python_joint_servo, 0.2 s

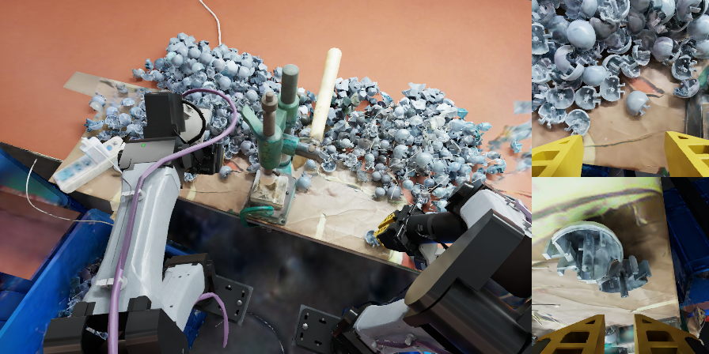R joints -26 95 53 -59 -28 83, 238 -187 52, 6 50 -87, -94 33 13, 13. L joints 23 58 45 -43 9 11, 252 241 151, 56 7 -83, 17 -99 3, 48. Camera -35 1 702, 44 14 -88, 31 -95 0
right.servo_j([-0.452, 1.664, 0.934, -1.031, -0.493, 1.444])
right.gripper.move(0.013)
left.servo_j([0.404, 1.015, 0.783, -0.757, 0.153, 0.183])
left.gripper.move(0.048)

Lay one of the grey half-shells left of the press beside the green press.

right.servo_j([-0.481, 1.623, 1.027, -1.182, -0.442, 1.365])
left.servo_j([0.271, 0.895, 0.529, -0.433, -0.016, -0.031])
left.gripper.move(0.047)
